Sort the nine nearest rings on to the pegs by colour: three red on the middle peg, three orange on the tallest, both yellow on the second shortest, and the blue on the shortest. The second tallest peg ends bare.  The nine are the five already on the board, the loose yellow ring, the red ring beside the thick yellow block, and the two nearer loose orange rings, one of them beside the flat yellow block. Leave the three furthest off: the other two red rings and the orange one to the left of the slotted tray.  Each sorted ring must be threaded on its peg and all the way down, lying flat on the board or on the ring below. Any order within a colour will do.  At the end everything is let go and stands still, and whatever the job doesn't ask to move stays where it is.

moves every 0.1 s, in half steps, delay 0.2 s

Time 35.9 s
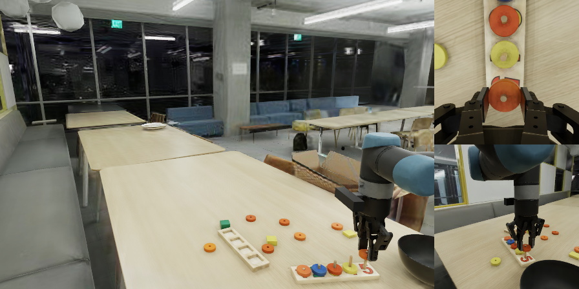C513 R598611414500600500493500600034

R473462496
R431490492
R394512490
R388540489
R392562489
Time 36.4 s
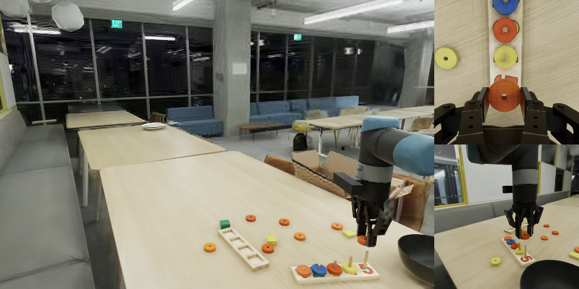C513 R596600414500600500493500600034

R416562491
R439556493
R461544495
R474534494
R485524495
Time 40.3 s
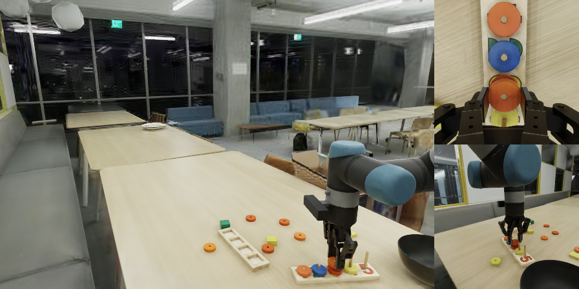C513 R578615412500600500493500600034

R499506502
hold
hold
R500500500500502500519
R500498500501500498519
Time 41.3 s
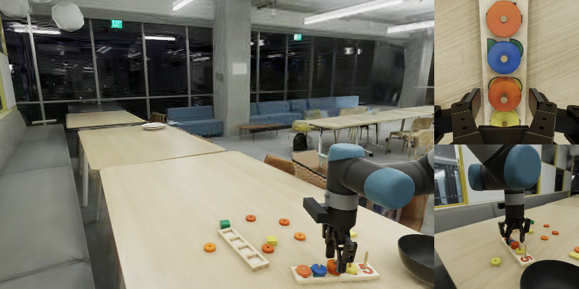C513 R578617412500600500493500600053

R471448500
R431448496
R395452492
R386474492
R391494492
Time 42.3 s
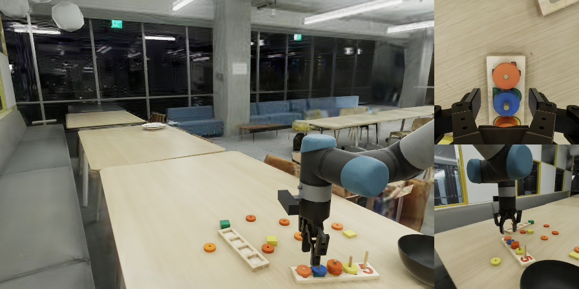C513 R560611410500600500493500600052

R490502502
R495500502
R496500503
R498498504
R498498504
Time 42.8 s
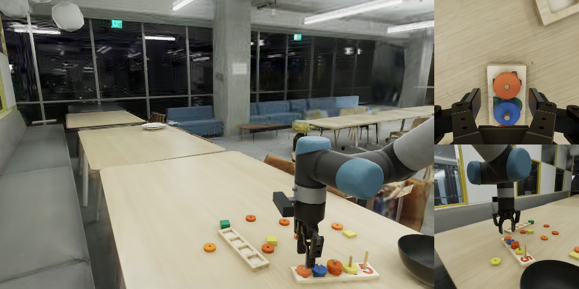C513 R557612410500600500493500600052

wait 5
R500510500
R502520501
R502532501
R503544499
R503544499
R504540497
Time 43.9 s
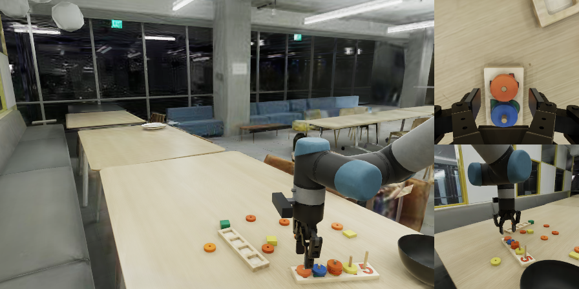C513 R557613411500600500493500600052

R504532497
R504524497
R504518497
R504514497
R504510497
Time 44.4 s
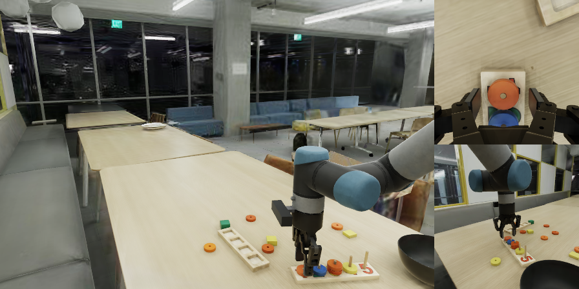C513 R557618411500600500493500600052

R504508497
R504506497
R504504497
R504502497
hold
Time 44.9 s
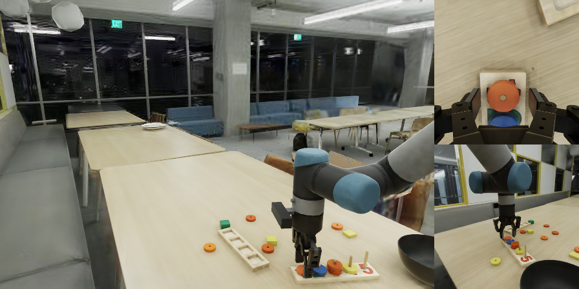C513 R557619411500600500493500600052

hold
hold
hold
hold
R498498499500498500460
R498498499500498500460
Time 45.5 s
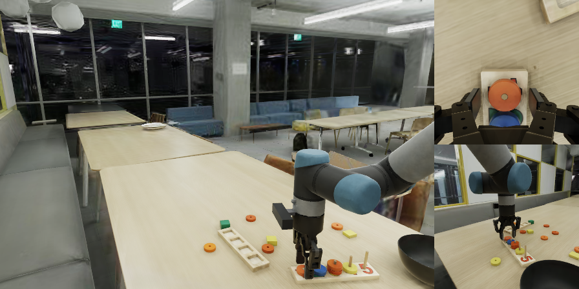C513 R557620411500600500493500600052

R498498499500498500460
R497498501500500500460
R497498501502500501463
R499498502502500501467
R499490502502500501467
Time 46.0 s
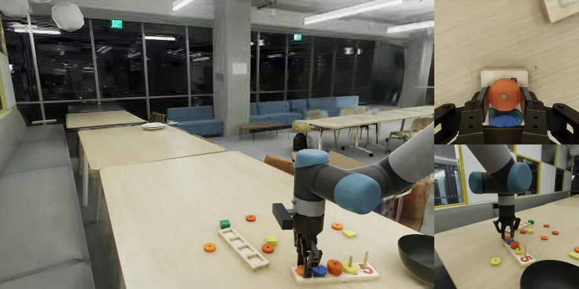C513 R557620410500600499493501600034

R499482502500500500467
R500456500
R500432500
R513406502
R528390502
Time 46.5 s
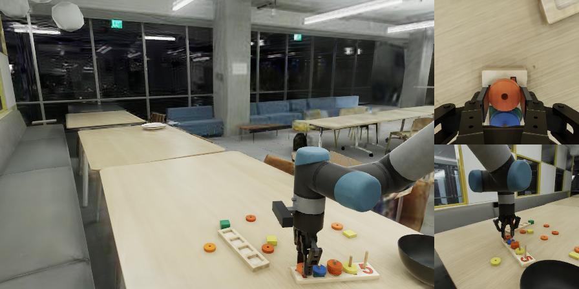C513 R557618411500600500493500600034

R569402504
R607420507
R648444510
R676464511
R684480510
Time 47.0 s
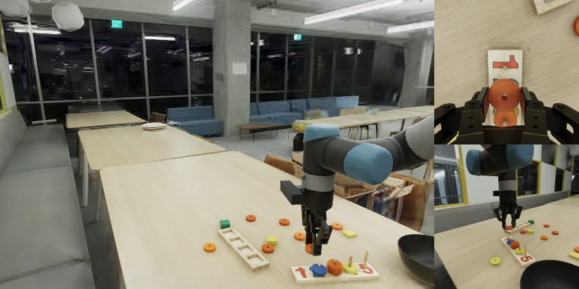C513 R564604411500600500492500600034

R683492507
R649510504
R616524502
R580530500
R553532501
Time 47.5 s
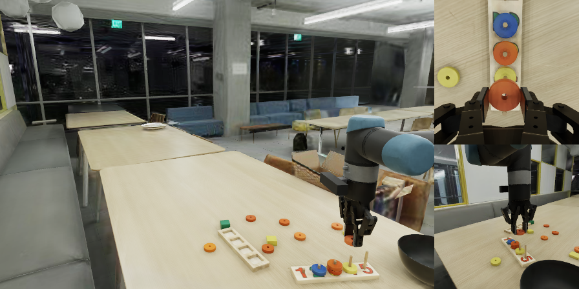C513 R590600413500600500492500600034

R533526500
R522522500
R513516500
R510512498
R505510498
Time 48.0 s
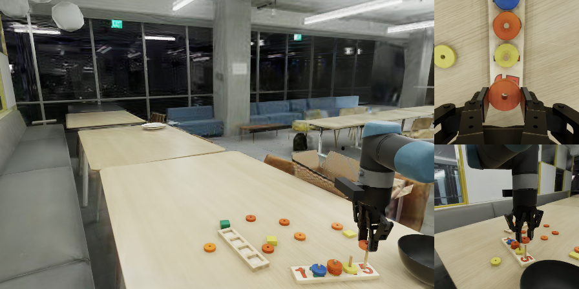C513 R597603413500600500492500600034

R504508497
R503506499
R503506499
R503506499
R503504499
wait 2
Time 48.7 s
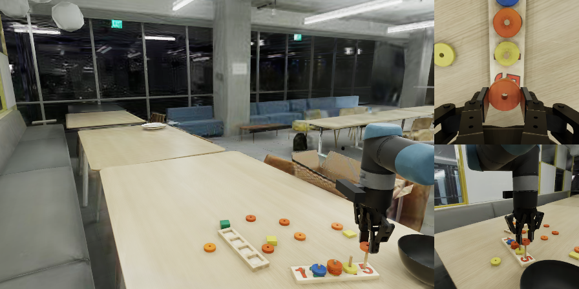C513 R598605413500600500492500600034

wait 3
R499500502
R499502502
R499504502
R499506502
R499508502
R500508500
R500508500
R500508500
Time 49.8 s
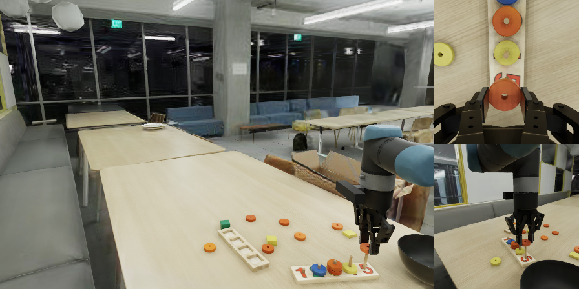C513 R598606413500600500493500600034

R500510500
R500510500
R500508500
R500508500
R500506500
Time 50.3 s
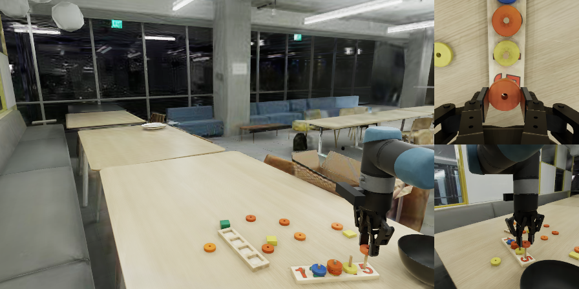C513 R598607413500600500493500600034

hold
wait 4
R500506500
R500514500
R500530500
R499546502
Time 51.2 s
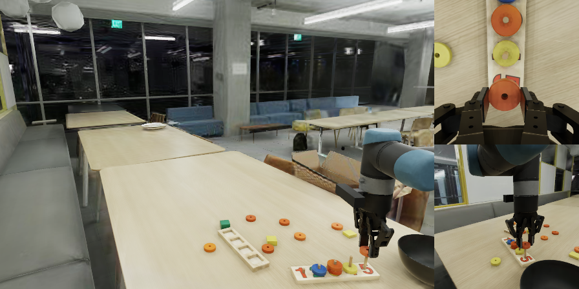C513 R598608413500600500493500600034

R499554502
R498558504
R499550502
R499540502
R497528501
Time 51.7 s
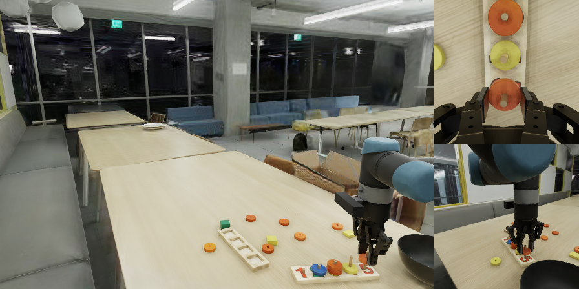C513 R598615414500600500493500600034

R497520501
R498512499
R498508499
R498504499
hold
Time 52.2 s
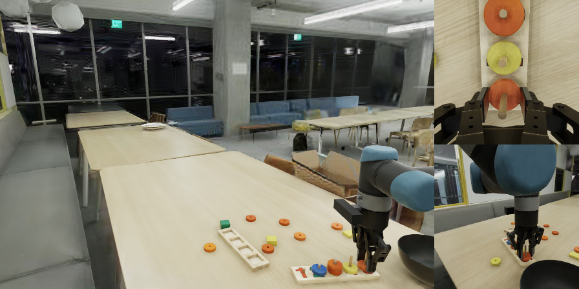C513 R598619414500600500493500600034

hold
R498500499500500500519
R498500499500500500519
R498500499500500500519
R500500500500500500519
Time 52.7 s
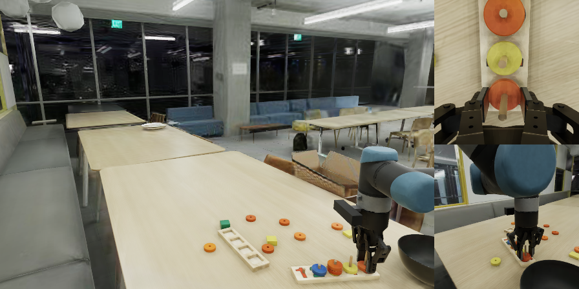C513 R598619414500600500493500600034

R500490500500500500512
R500482500
R487466500
R471450500
R430450498
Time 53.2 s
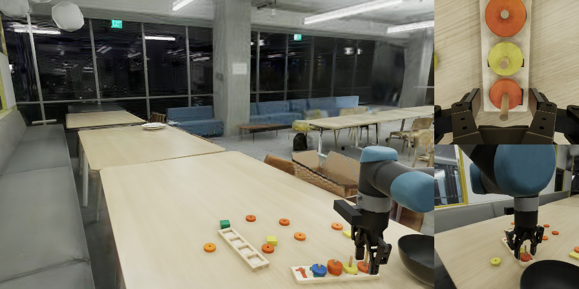C513 R598619413500600499493501600052

R393454496
R358466492
R334478490
R351486491
R375492492
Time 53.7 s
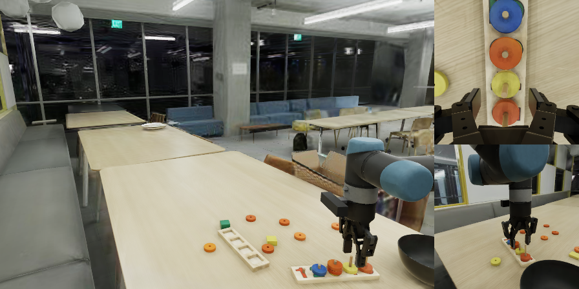C513 R587613413500600499493501600052

R412496494
R442496497
R462498500
R478498500502502501500
R486498502
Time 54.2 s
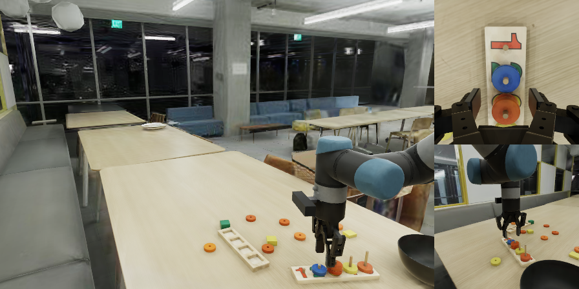C513 R570612411500600499493501600052

R492498503
R494496504
R496498503
R498498504
R498498504
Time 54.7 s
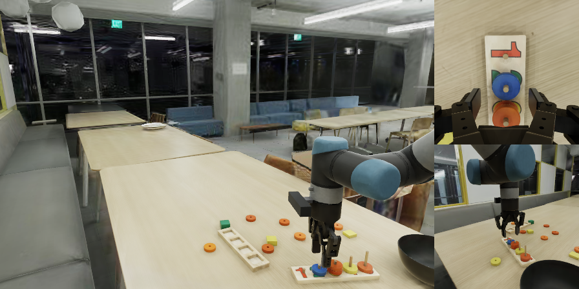C513 R567612411500600500493500600052

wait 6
R503508499
R503518499
R503532499
R503544499
R504542497
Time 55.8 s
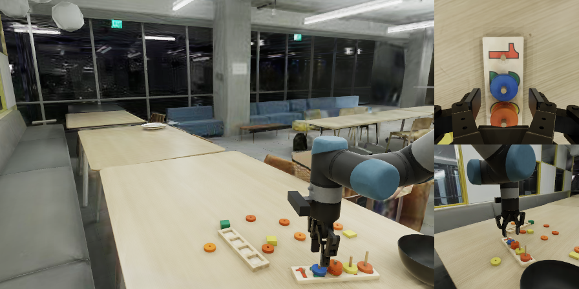C513 R567612412500600500493500600052

R504540497
R502530496
R502524496
R502518496
R502514496
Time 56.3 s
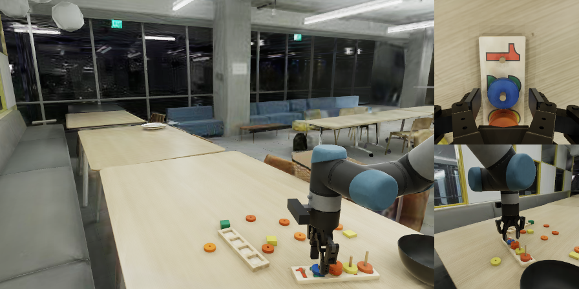C513 R567618412500600501493499600052

R502510496
R502506496
R502504496
R502504496
R502504496
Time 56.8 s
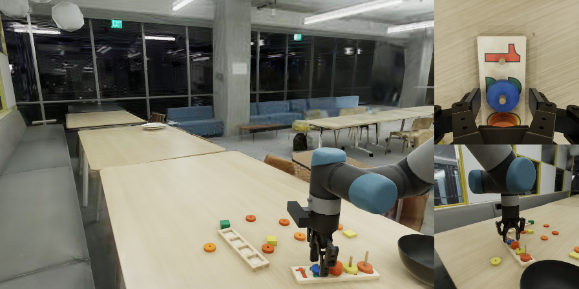C513 R567619412500600500493499600052

R502502496
hold
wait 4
R501498503500498500460
R501498503500498500460
R501498503500498500460
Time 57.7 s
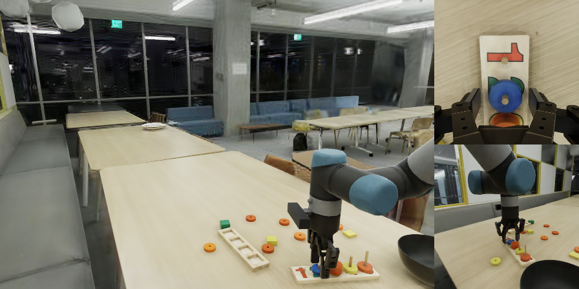C513 R567620411500600500493500600052

R499498502500498500460
R499498502500498500464
R499498502500500500466
R499490502500500500466
R499482502500500500466
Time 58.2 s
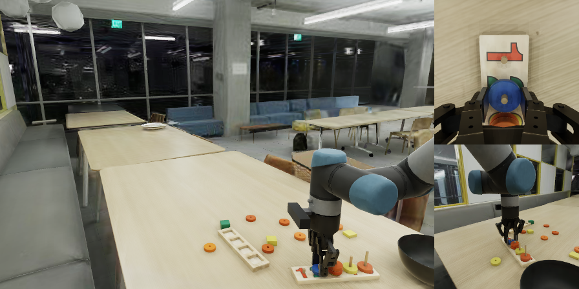C513 R567620411500600500493500600034

R500460500
R500442500
R500442500
R500448500
R486464498
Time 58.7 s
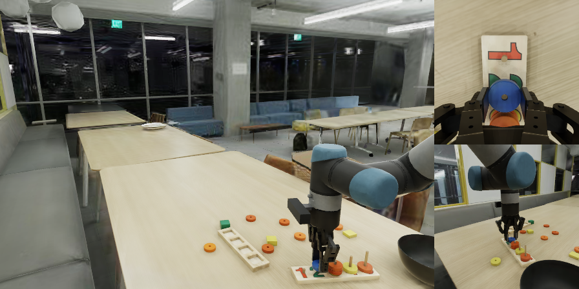C513 R567616411500600500492500600034

R473478496
R454500494
R442518492
R444526491
R452530493
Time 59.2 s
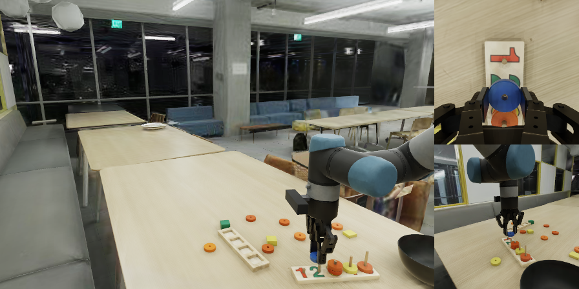C513 R565611411500600500492500600034

R465526494
R473522496
R484516497
R490510498
R494508499
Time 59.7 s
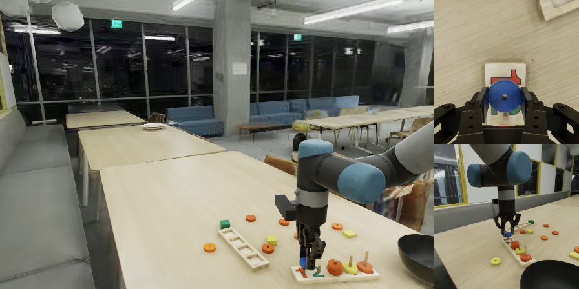C513 R559614410500600500492500600034

R496506498
R496504498
R496504498
hold
hold
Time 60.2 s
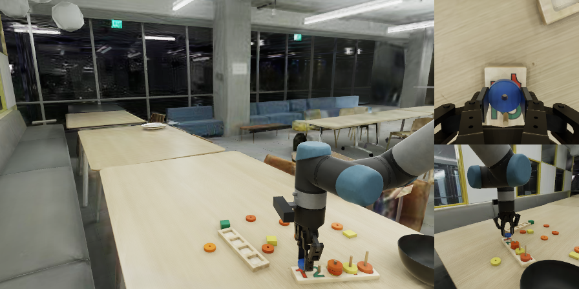C513 R558615410500600500492500600034

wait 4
R502502501
R502504501
R502506501
R503508499
R503508499
R503510499
R503510499
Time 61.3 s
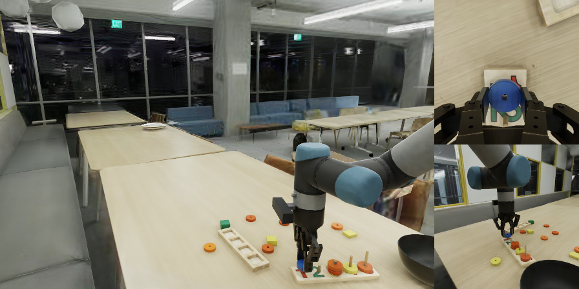C513 R557616410500600500492500600034

R503510499
R504512497
R504510497
R504510497
R504508497
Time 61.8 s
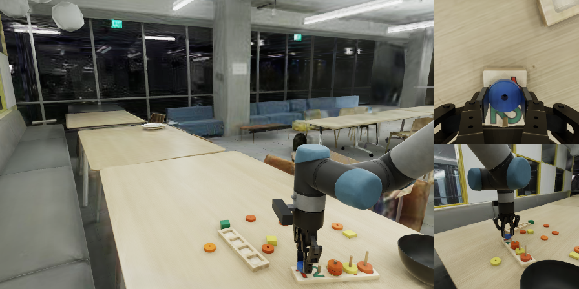C513 R557617410500600500492500600034

R503506499
R503504499
R503504499
R503504499
hold
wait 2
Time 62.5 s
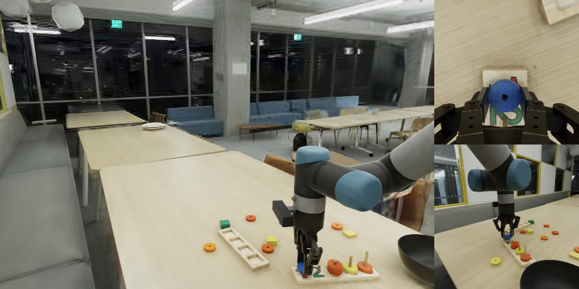C513 R557618410500600500492500600034

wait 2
R497502501
R497506501
R496506503
R496508503
R496506503
R497504501
R497500501
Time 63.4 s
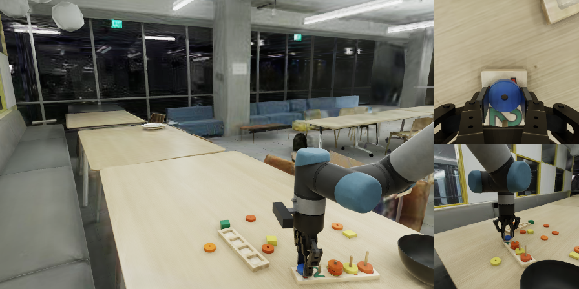C513 R557619410500600500492500600034

hold
hold
R497498501500500500518
R497498501500500500518
R499498502500500500518
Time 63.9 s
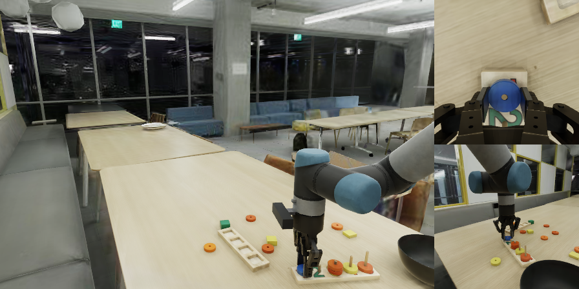C513 R557619410500600500492500600034

R500500500500500500518
R500490500500500500512
R500482500
R513466502
R528452502500498500500
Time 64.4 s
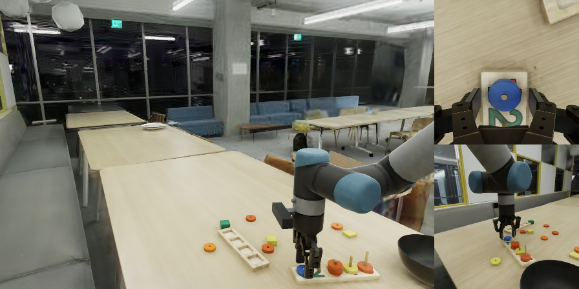C513 R557619411500600500492500600052

R568452506
R606456510
R642468512
R668480514
R650490510
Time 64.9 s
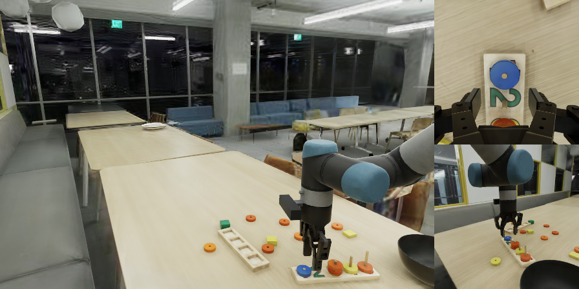C513 R564614411500600499492501600052

R625494506
R590498503
R559498501
R539498501
R524498500
